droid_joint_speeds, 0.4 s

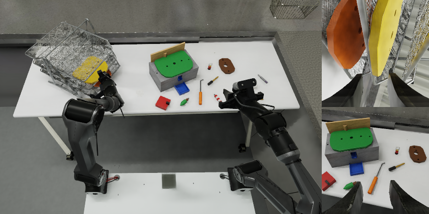R joints 16 45 -41 -2 30 2, 261 -228 285, 85 20 -48, 23 -97 1, 32. L joints -15 110 -46 -49 -48 -79, 463 293 125, 89 34 -30, 19 30 93, 32. Camera -141 47 895, 49 -2 -87, -3 -100 1

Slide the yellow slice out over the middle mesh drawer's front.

[0.00, 0.00, 0.00, 0.00, 0.00, 0.00, 0.67, 0.01, 0.08, -0.04, 0.04, -0.04, -0.06, 0.66]
